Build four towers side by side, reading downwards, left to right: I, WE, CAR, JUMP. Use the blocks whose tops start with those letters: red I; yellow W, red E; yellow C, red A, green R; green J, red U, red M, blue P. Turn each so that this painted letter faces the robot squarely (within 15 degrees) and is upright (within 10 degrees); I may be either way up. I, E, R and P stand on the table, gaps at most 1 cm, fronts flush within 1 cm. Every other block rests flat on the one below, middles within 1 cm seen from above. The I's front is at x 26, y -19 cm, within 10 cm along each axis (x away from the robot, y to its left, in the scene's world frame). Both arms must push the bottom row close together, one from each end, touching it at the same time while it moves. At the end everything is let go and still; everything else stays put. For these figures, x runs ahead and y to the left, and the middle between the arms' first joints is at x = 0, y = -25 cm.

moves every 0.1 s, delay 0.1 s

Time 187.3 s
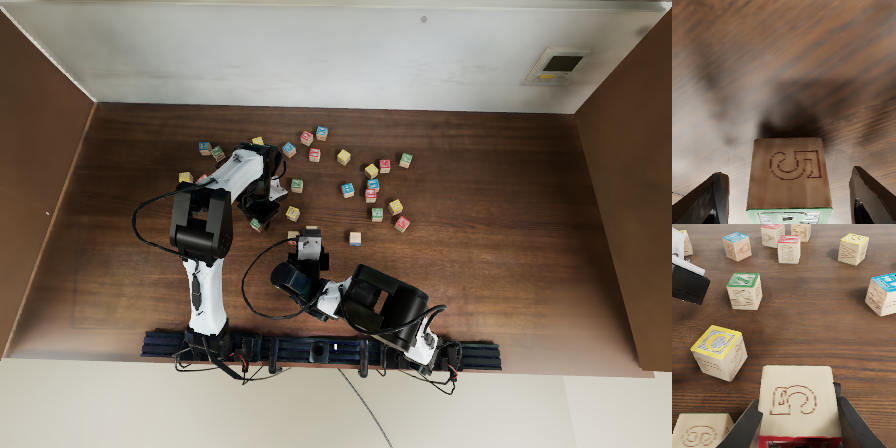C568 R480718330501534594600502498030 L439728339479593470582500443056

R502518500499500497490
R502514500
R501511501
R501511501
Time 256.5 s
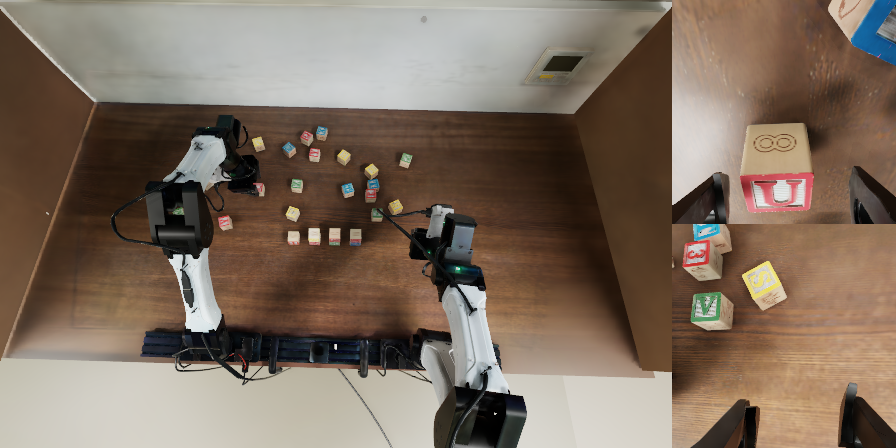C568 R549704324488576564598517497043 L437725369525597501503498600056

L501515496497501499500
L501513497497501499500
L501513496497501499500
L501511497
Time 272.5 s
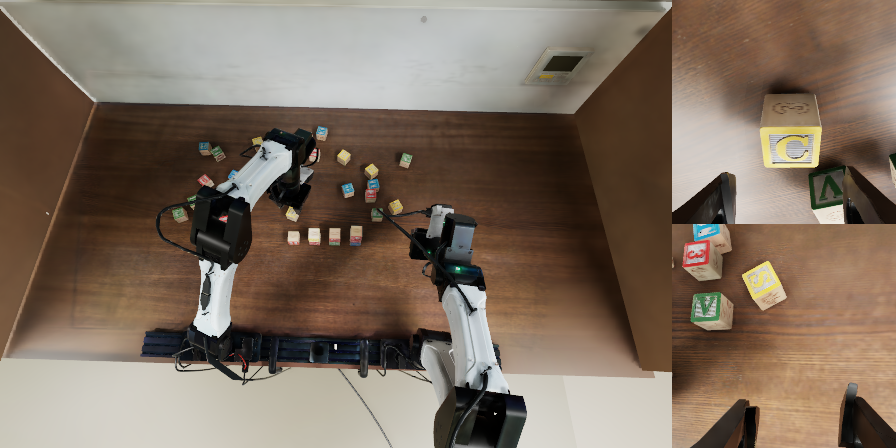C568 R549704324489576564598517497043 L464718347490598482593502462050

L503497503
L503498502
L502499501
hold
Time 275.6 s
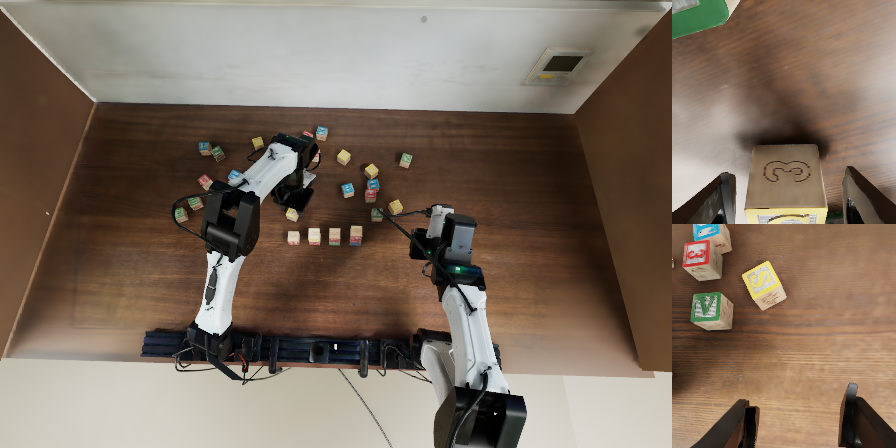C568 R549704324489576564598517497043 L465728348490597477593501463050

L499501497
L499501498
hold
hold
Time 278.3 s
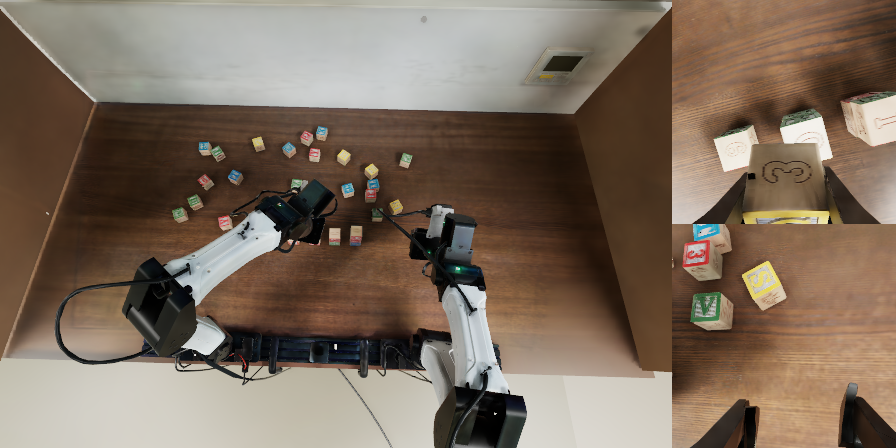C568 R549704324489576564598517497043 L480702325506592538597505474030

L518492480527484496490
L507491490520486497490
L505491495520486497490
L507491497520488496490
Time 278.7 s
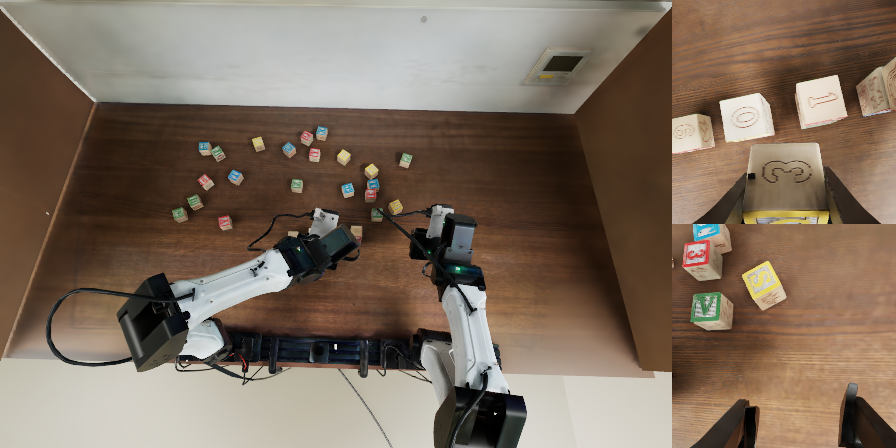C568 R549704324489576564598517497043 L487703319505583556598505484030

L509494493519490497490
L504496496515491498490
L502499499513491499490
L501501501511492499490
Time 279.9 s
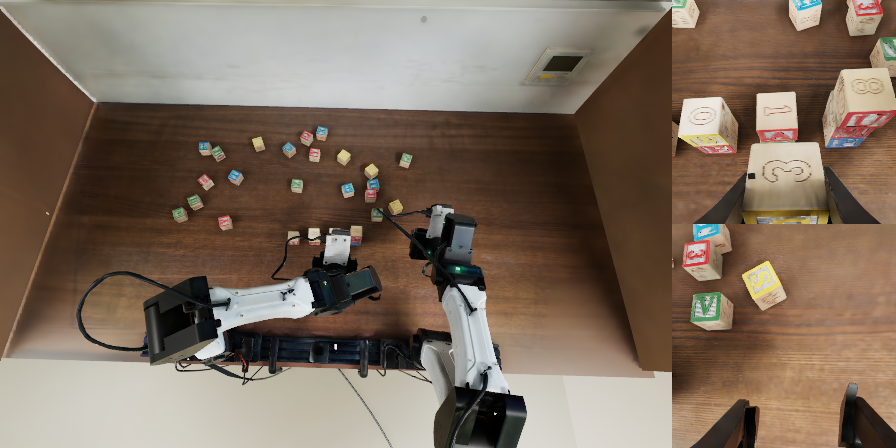C568 R549704324489576564598517497043 L496705314502565576600502495030

L496497501504498500490
L497497501503498500490
L497496501503498500490
L498497500
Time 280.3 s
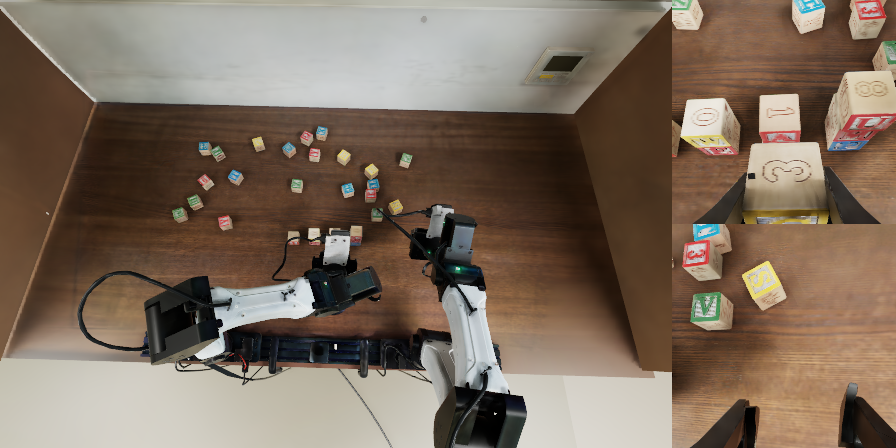C568 R549704324489576564598517497043 L496705315502564577600502497030

L498498500
L498499500
hold
hold
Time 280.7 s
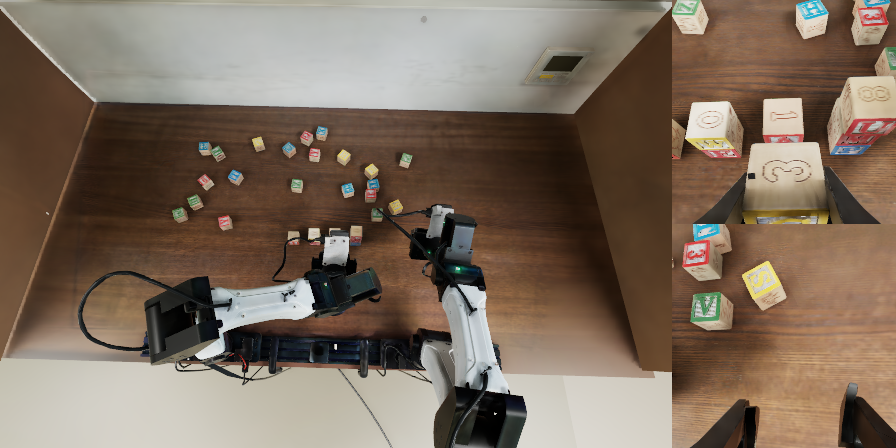C568 R549704324489576564598517497043 L495704315501563578600502497030

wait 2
L500499508506500500490
L499499515513500499490
L497498521518500500490
L492499523519500504490
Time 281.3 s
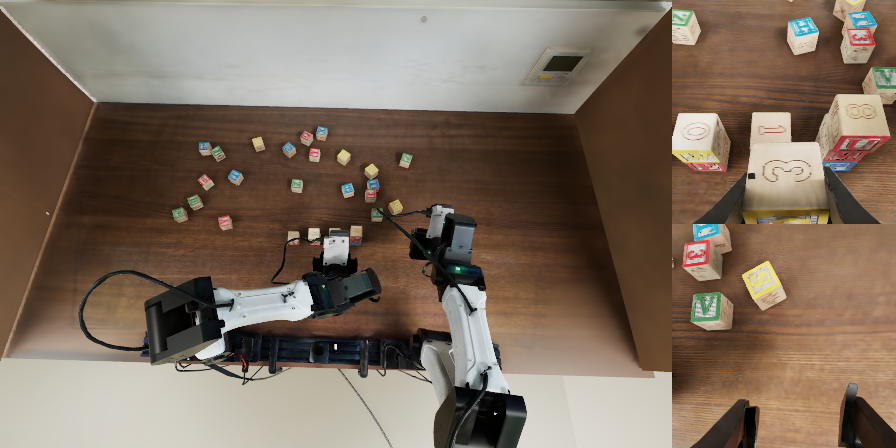C568 R549704324489576564598517497043 L498703318506553584600492497030

L489501525519499507490
L486504526519498510490
L486506525517498513490
L486507523516498514490
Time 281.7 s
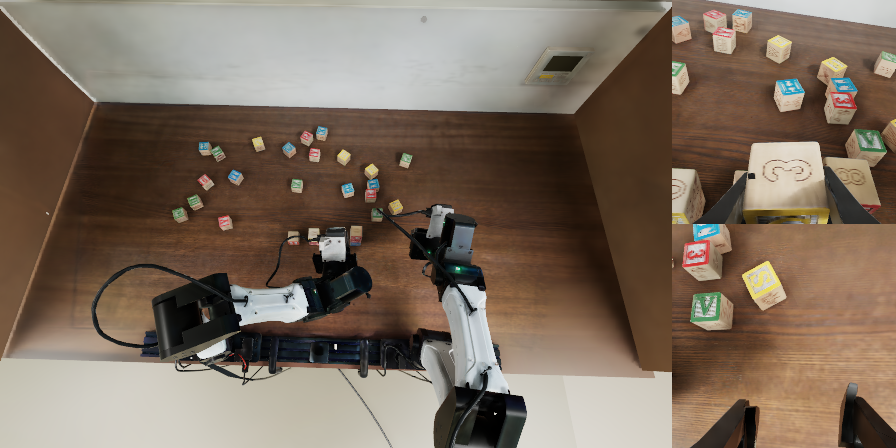C568 R549704324489576564598517497043 L498701325508531595599483497030

L488508515509499515490
L490510508503500517490
L495506505500501512490
L497503505500500507490
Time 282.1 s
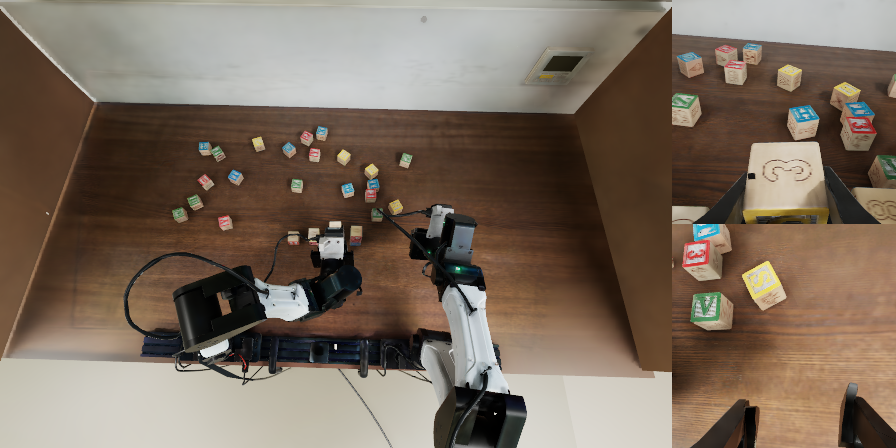C568 R549704324489576564598517497043 L496702328505523597600492497030

L497504505500500505490
L497504504500500504490
L498511503499500505490
L499516501498500505490
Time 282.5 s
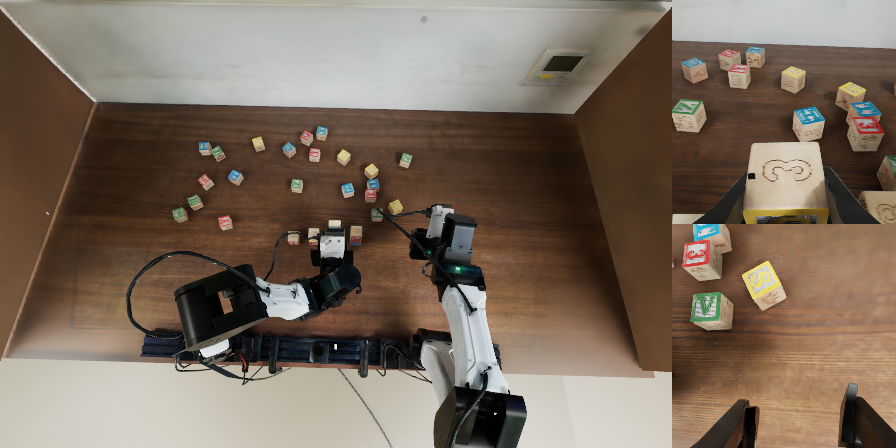C568 R549704324489576564598517497043 L495703329504523597600496497030

L500516501498500504490
L501512501
L501509501499500501490
L501508501
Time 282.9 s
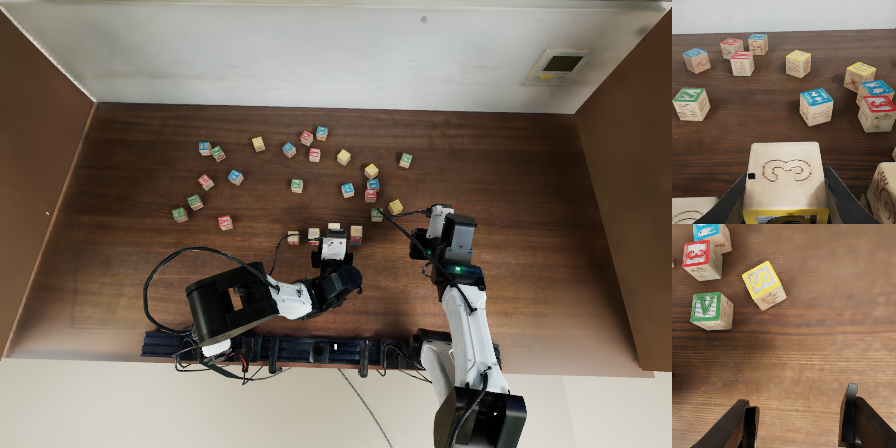C568 R549704324489576564598517497043 L495709329503525597600501497030

L502508501
L502506501
L501506501500500500490
L501506501
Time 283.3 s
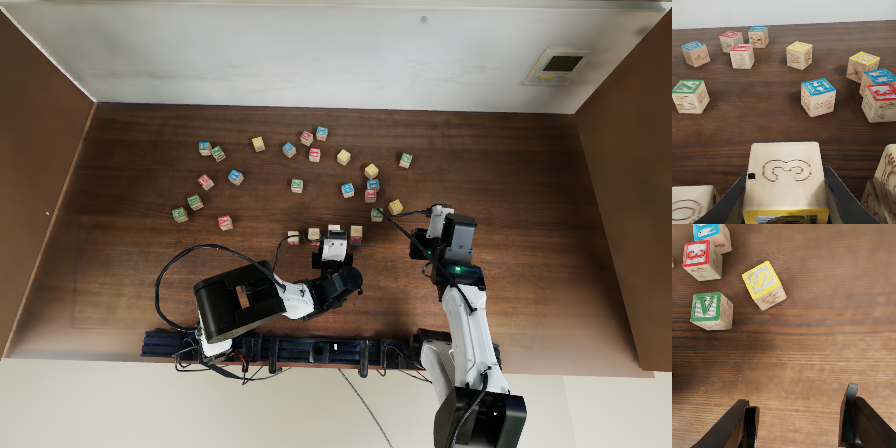C568 R549704324489576564598517497043 L495711329502525597600502497030

L501505501
L501503501
L501502501
L501502501
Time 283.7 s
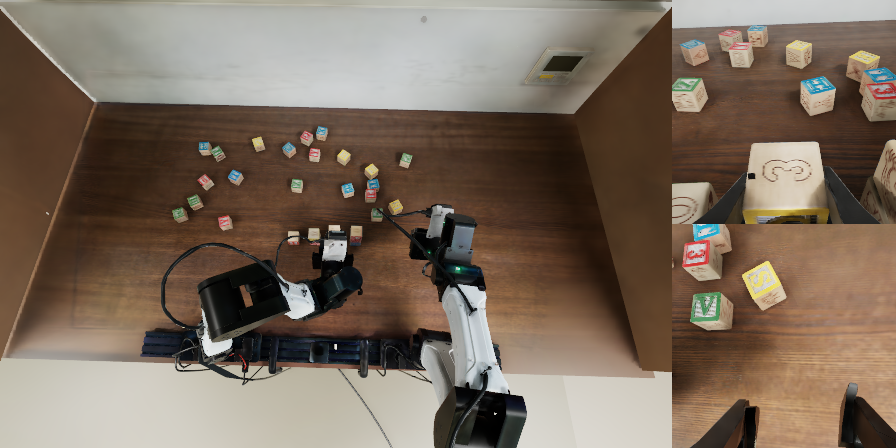C568 R549704324489576564598517497043 L495712329502525597600502497030

L501502501
L501503501
L501502501
L501502501
L501502500
L501502501
L501502501
L501502500
L501502500
L501502500
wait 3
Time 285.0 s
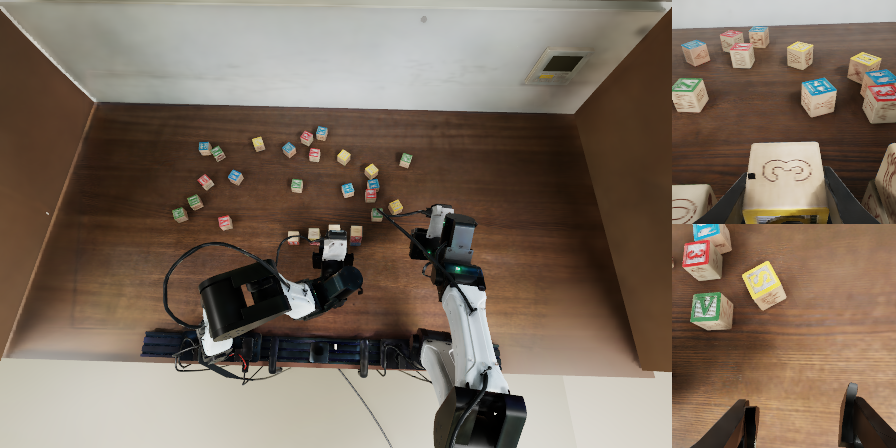C568 R549704324489576564598517497043 L495712330502525597600501498030

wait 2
L500501499499501501515
L500501499499501501515
L500499499500500500510
L500494500
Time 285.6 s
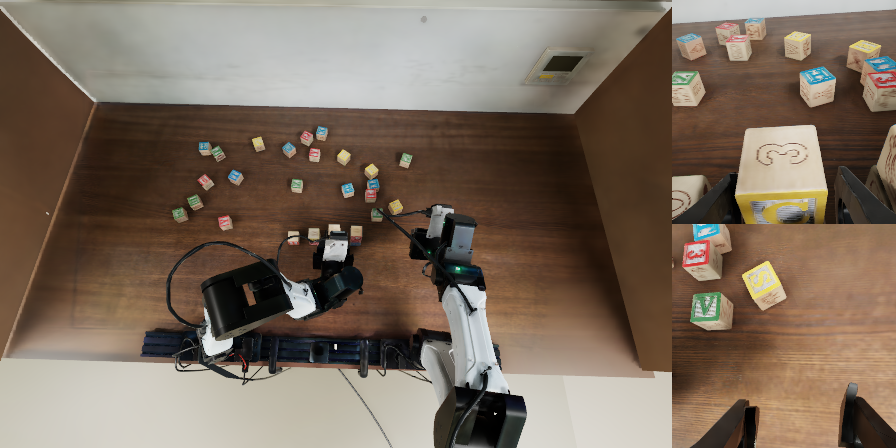C568 R549704324489576564598517497043 L495714329503527596600504496043

L499493500
L499493500
L499483500502499496500
L500472500503499495500
L500461500504499492500
L500456501505499490500
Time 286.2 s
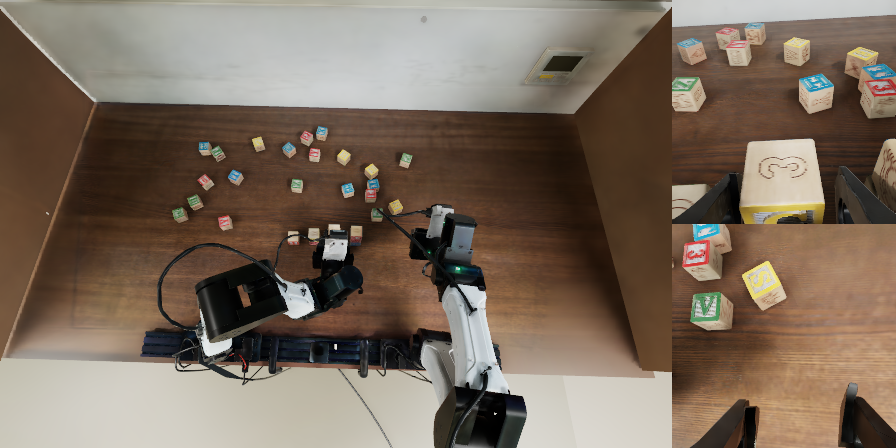C568 R549704324489576564598517497043 L495709329504526597600501496043

L499453497504499492500
L499452494502499496500
L486459499500497495500
L476466506498496491500
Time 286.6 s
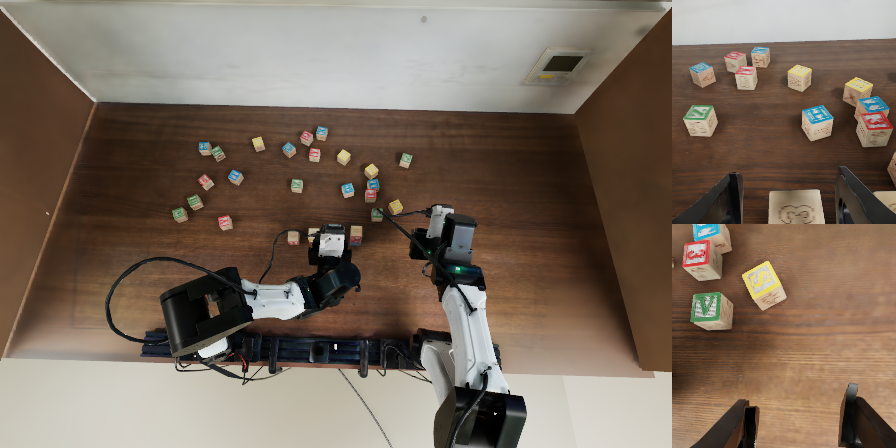C568 R549704324489576564598517497043 L492698328503526597600502496043

L479476507498496490500
L476487512496496491500
L473498515493496493500
L468501519491496493500
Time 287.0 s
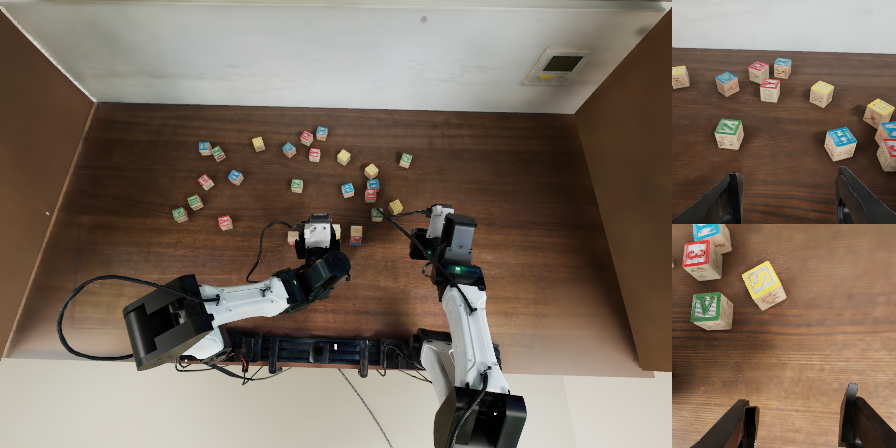C568 R549704324489576564598517497043 L483693333497530595600498504043

L468501521491496491500
L470502521490497491500
L473503521490498492500
L476501523491498491500
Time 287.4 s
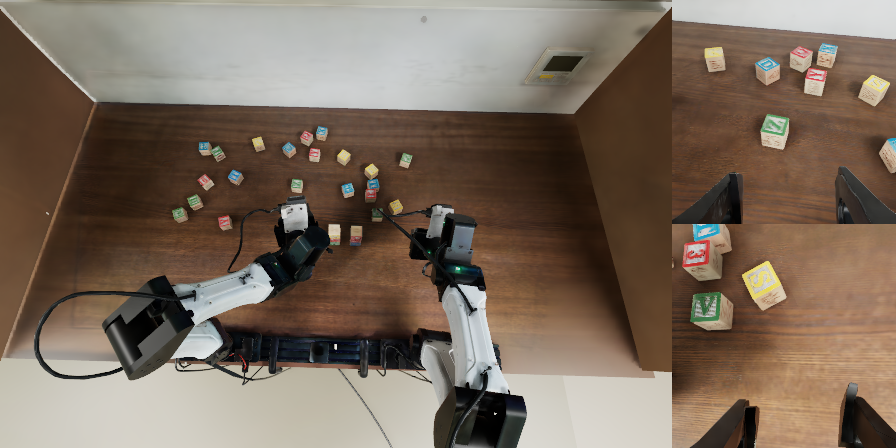C568 R549704324489576564598517497043 L469696341490542590599497513043

L478498525492498490500
L480494527493498490500
L480493529493498490507
L480495530493498491507
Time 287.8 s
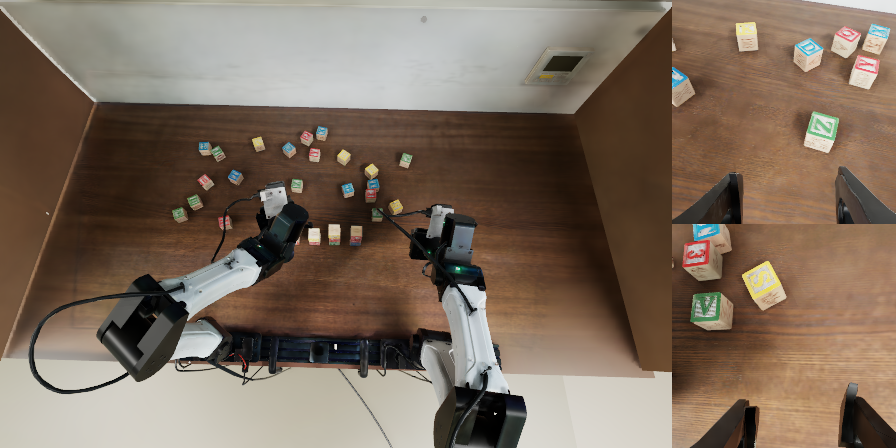C568 R549704324489576564598517497043 L457698349485553584598494521047

L481498530492499492500
L481502530491499494500
L480503531491499494500
L480502531492499494500
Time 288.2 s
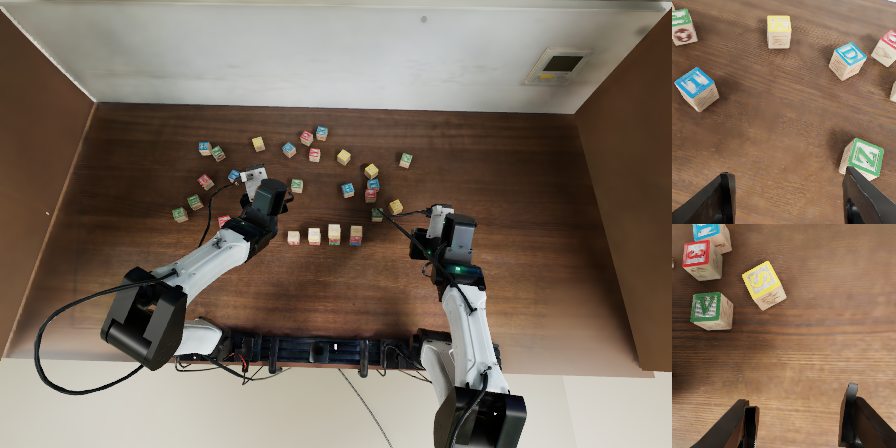C568 R549704324489576564598517497043 L447700358482562576595492529050

L479502532492499494500
L479502532492499495500
L478502533492499495500
L478502533492499495500
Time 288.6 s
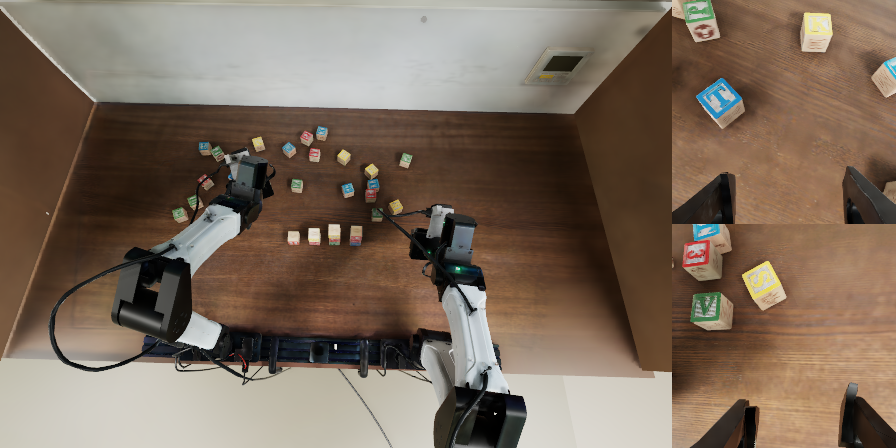C568 R549704324489576564598517497043 L436704367480572567593492536050

L477503533492498495500
L477503533493498495500
L477503534493498495500
L476504534493498495500
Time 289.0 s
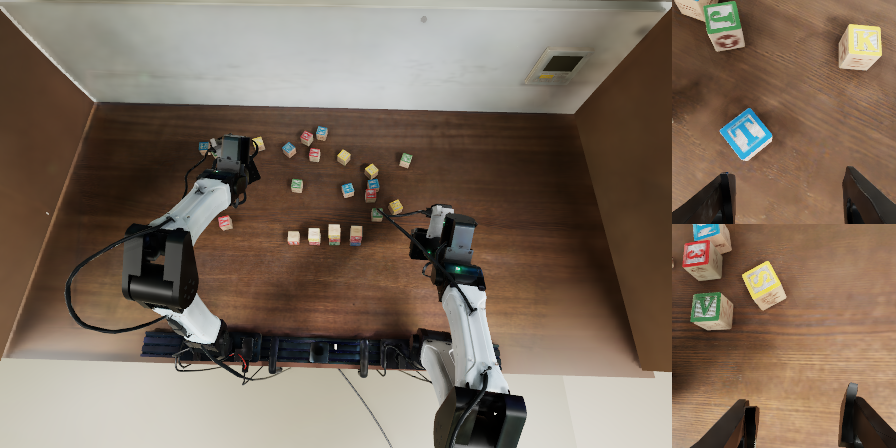C568 R549704324489576564598517497043 L427707376479580556590494543050

L476504534493498496500
L475505534493497496500
L475506535493497496500
L475506534494497496500
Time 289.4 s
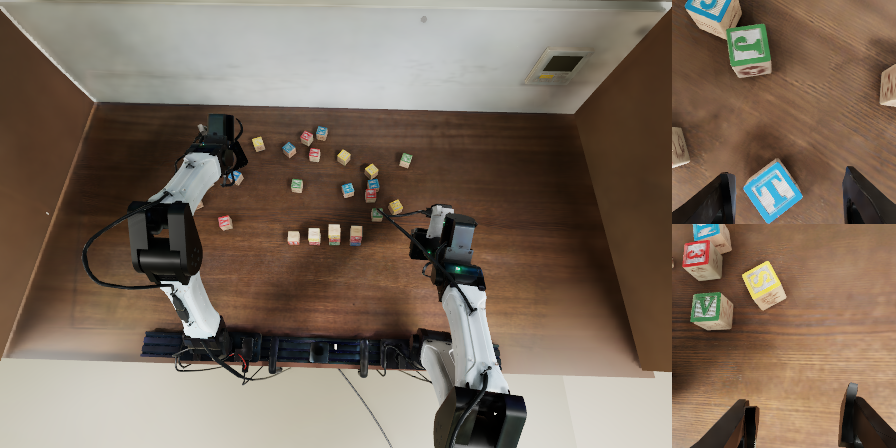C568 R549704324489576564598517497043 L417711385478587545587497548050

L484503525497499497500
L487502522497499497500
L489503520496499497500
L487504523496498497500
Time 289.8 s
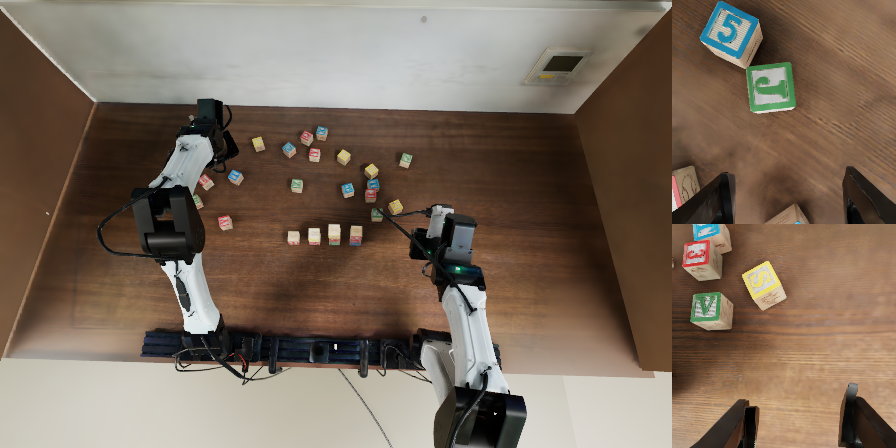C568 R549704324489576564598517497043 L411713392479590538586498552050

L487506519496498497500
L490504517498498497500
L493503514499498498500
L495502512499498498500
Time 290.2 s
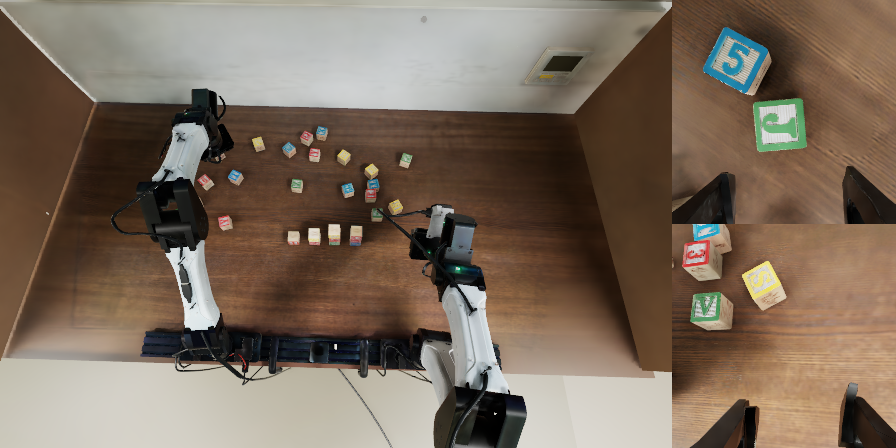C568 R549704324489576564598517497043 L407715396479592532584500554050

L496504511
L495505510499498498500
L495505509498498497500
L495504509499498497500
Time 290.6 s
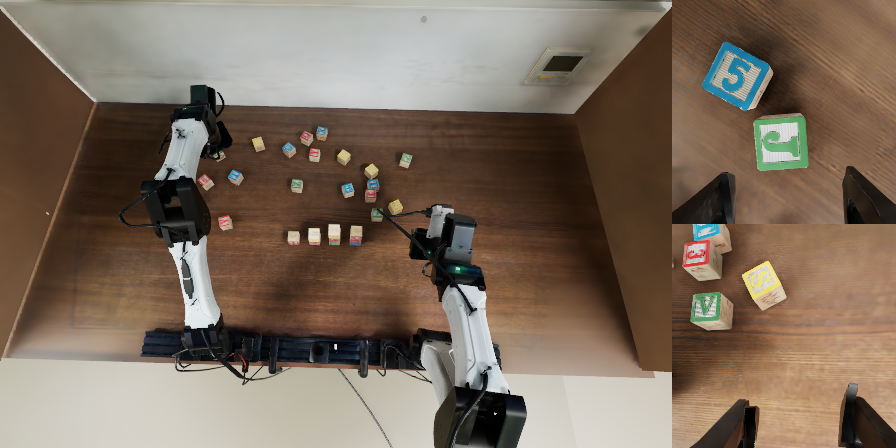C568 R549704324489576564598517497043 L405717398479594528584502555050

L497503508
L499501506
L501500504
L501500504
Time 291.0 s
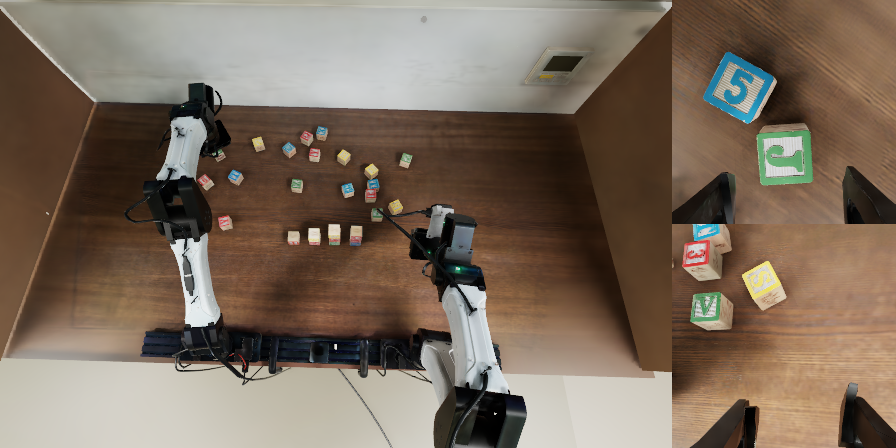C568 R549704324489576564598517497043 L404717399480594528583502555050

L501501504
L501501504
L501501502
L500501501
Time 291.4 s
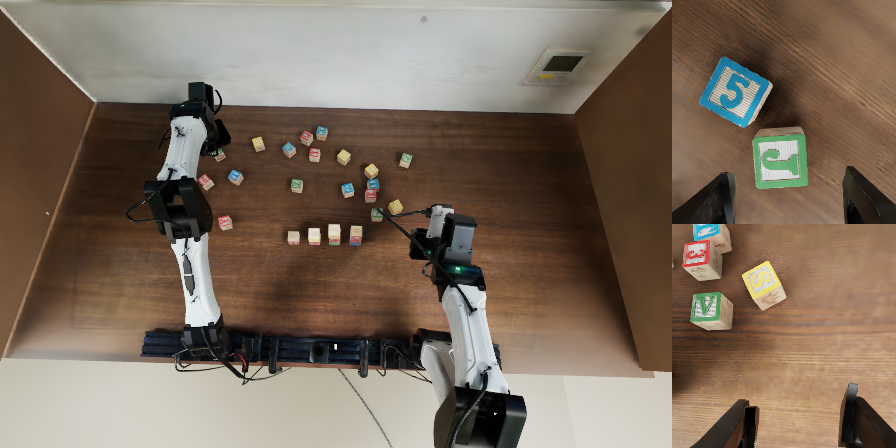C568 R549704324489576564598517497043 L405717400480594528583501555050

hold
hold
hold
hold
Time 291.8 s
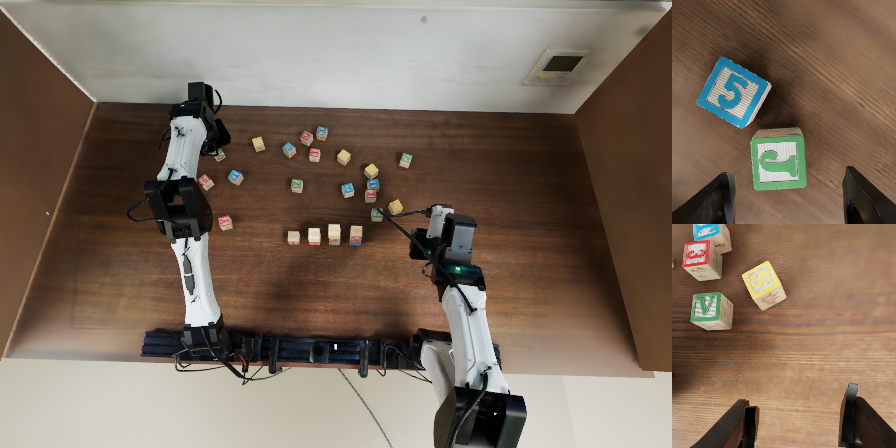C568 R549704324489576564598517497043 L405717400481594528583500556050

hold
L498507501499498500500
L496514501498497500500
L496514501498497500500
L497515500
L497511501
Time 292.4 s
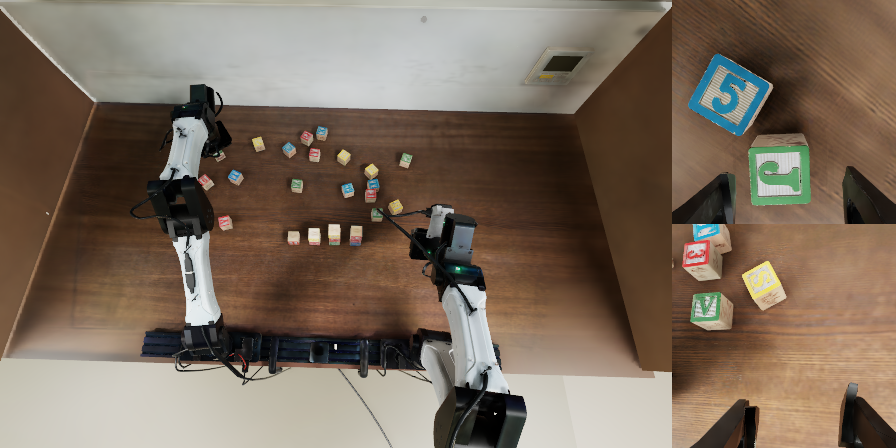C568 R549704324489576564598517497043 L404722400481595525581501558050

L497509502
L498510500
L498514497498499501500
L498517496497499501500
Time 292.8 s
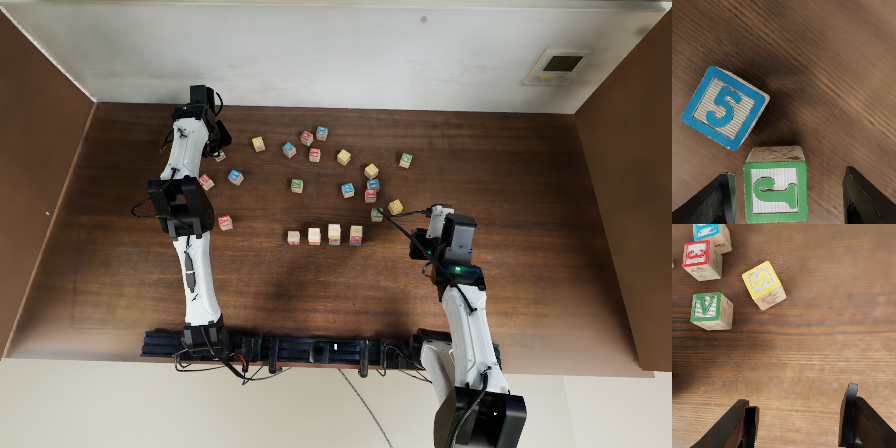C568 R550704324489576564598517497043 L404722402481594528581499558050

L498519496497499501500
L498515497497500501500
L498512497
L498510498
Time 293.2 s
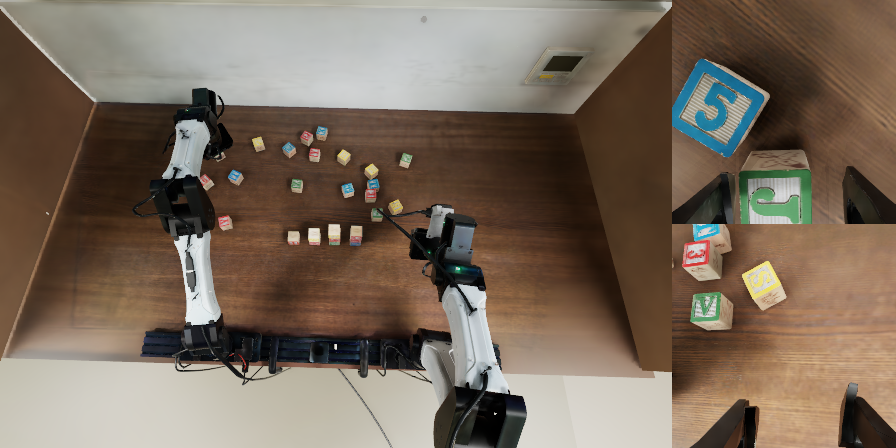C568 R549704324489576564598517497043 L404726401481595526581500559050

L498507498
L498504499
L498504499
L498503499
L498503499
L498503499
L498503499
L498504498
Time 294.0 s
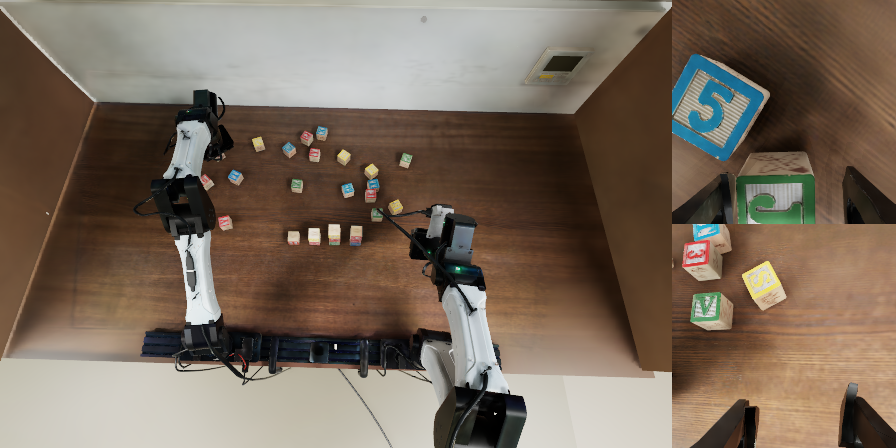C568 R549704324489576564598517497043 L404727401481595526581500559050

L498504497
L498503497
L498501498
hold
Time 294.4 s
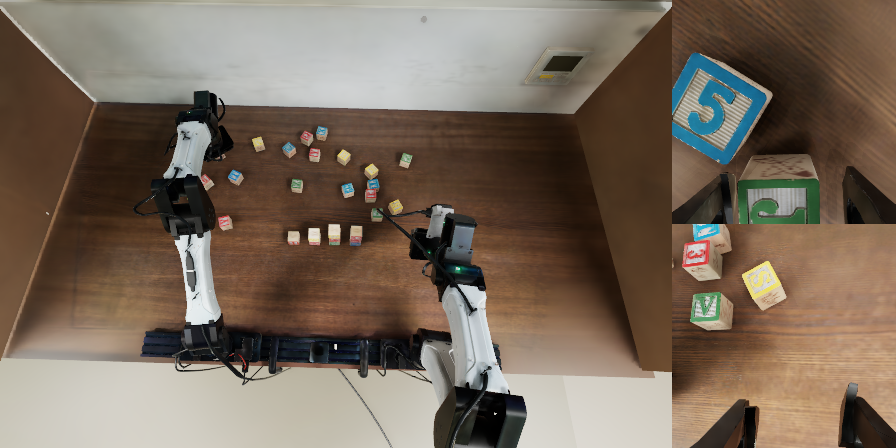C568 R550704324489576564598517497043 L403728401480595525581501559050

hold
hold
hold
hold
L501499500500500500470
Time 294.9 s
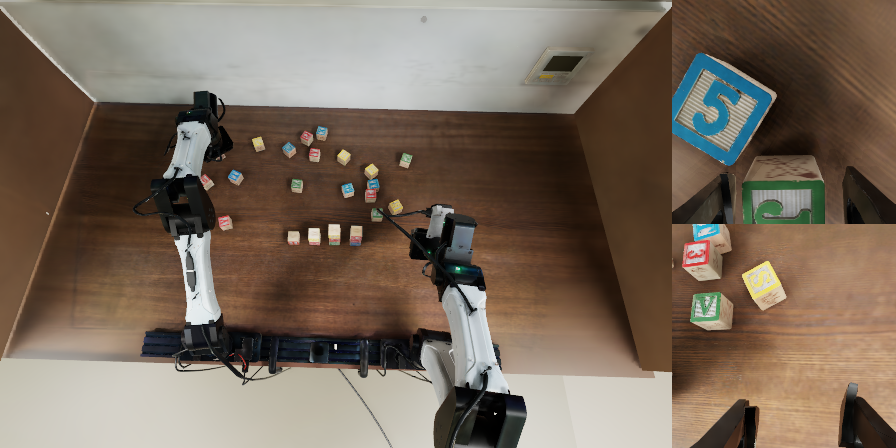C568 R549704324489576564598517497043 L403728401480595525581502559050

L501499500500500500470
L501499500500500500486
L501499500500500500491
L501499500500500500491
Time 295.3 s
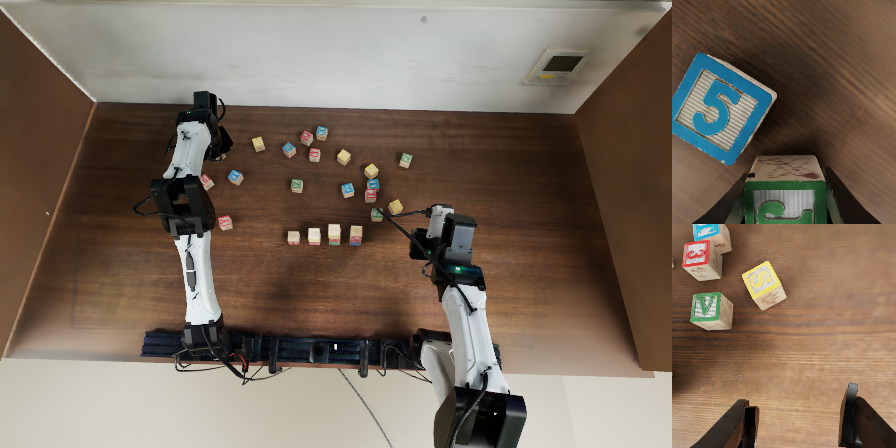C568 R550704324489576564598517497043 L403728401480595525581502559030

L500499500500500500491
L500489500501500500490
L500479500503500500490
L500463501505500500490
L500448501507500501490
L507440492508495501490
L514436484509491501490
L521447474508487500490
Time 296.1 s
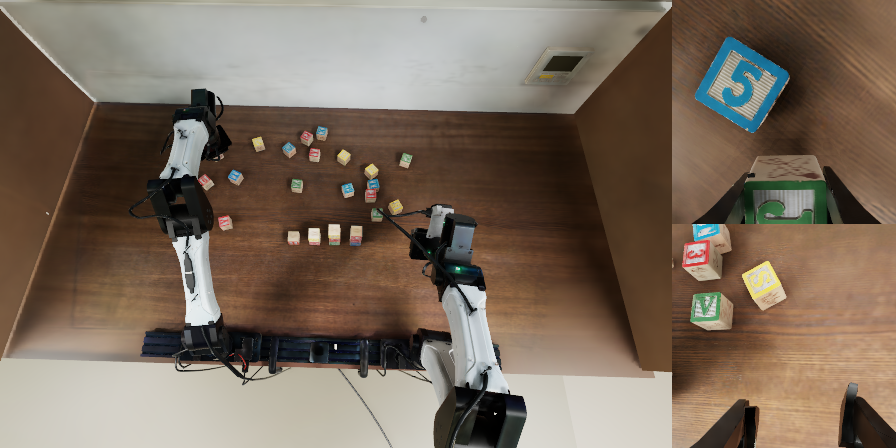C568 R550704324489576564598517497043 L403720396479595523579503561030

L527461471507484500490
L530473471506484500490
L528480471506482500490
L526481470506481500490
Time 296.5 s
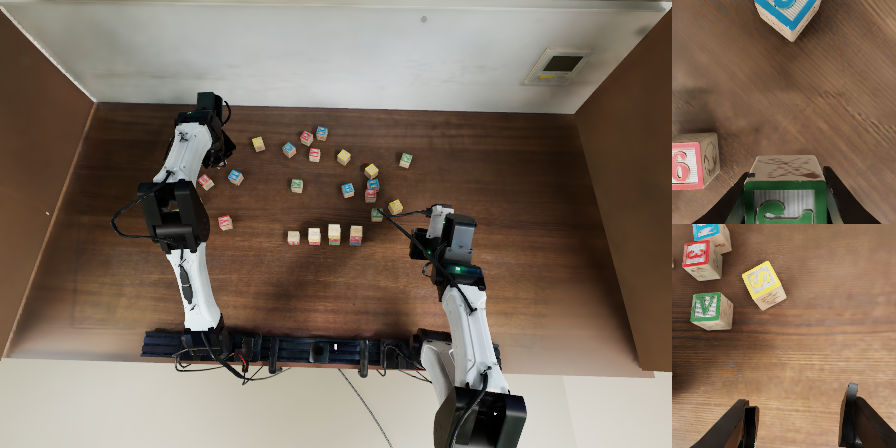C568 R550704324489576564598517497043 L411715384475595520570504571030

L524480471507481500490
L525483472508481499490
L525487472508480499490
L524490472507481499490
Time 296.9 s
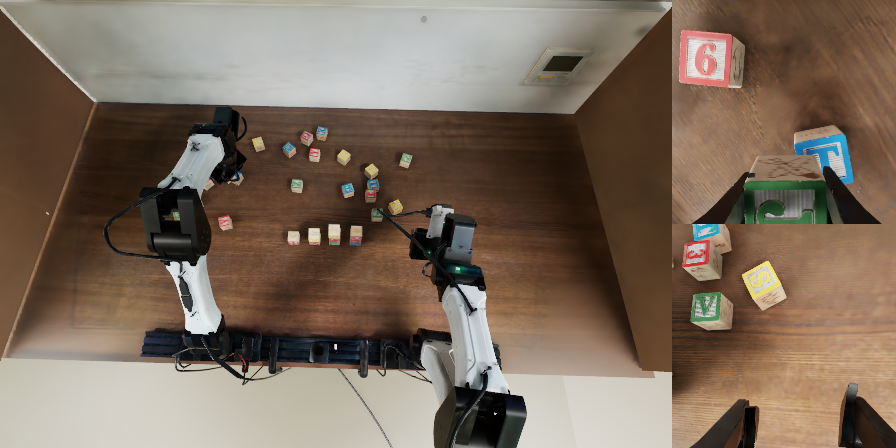C568 R550704324489576564598517497044 L418716371472595514558505581030

L523497474507480500490
L522502475507479500490
L519502480507481500490
L514506488507481499490
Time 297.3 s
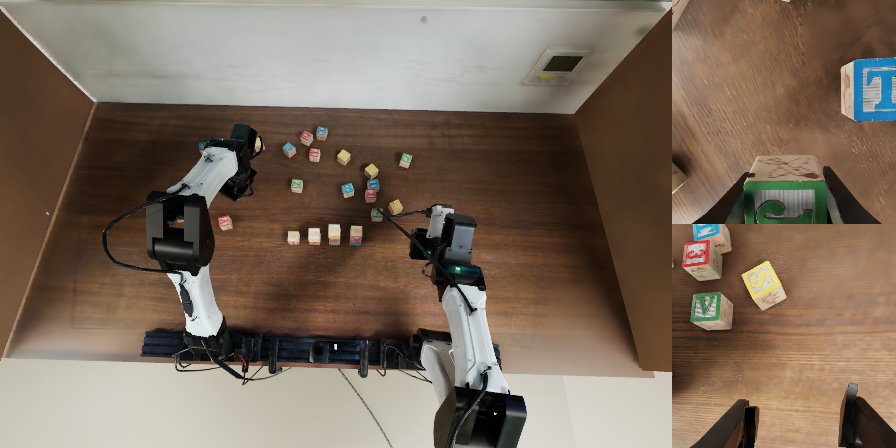C568 R550704324489576564598517497044 L424721360469595508544507590030

L510508495508482499490
L506510499506486500490
L505515499502492501490
L505512501501495501490
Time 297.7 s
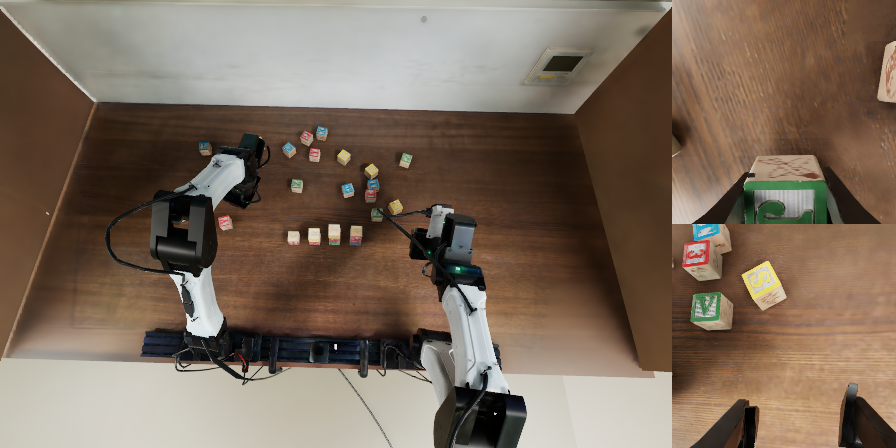C568 R550704324489576564598517497044 L425725359468594508531502595030

L504509499
L504503500
L504501501
L505501501
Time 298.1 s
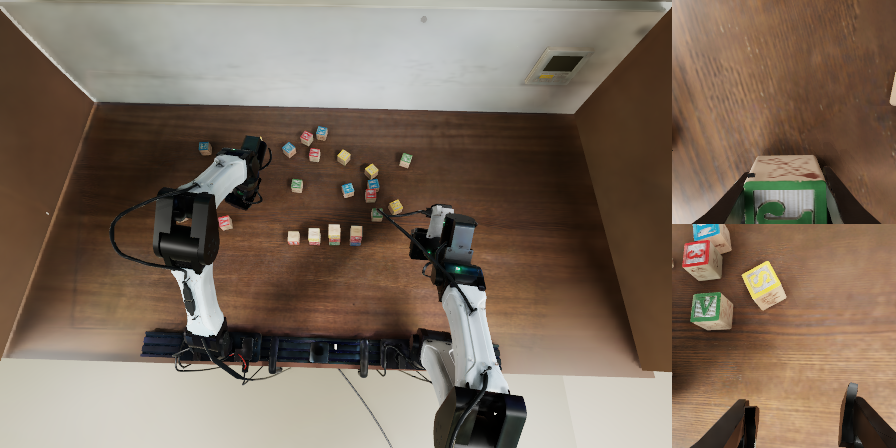C568 R550704324489576564598517497044 L425727359468594506529503596030

L505500501
L504501500501500500527
L502501500501500500527
L500500499500500500516
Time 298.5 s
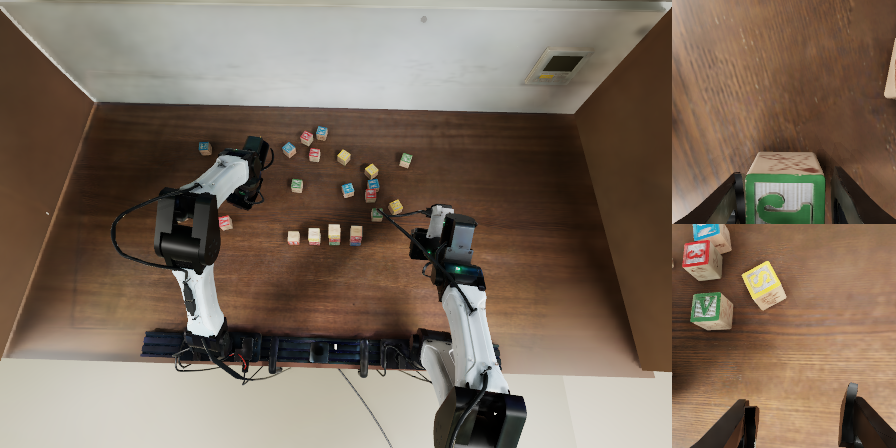C568 R550704324489576564598517497044 L426727359468594507529502596056

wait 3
L501487501502500500500
L500475501504500499500
L501460503508500499500
L501446505512500498500
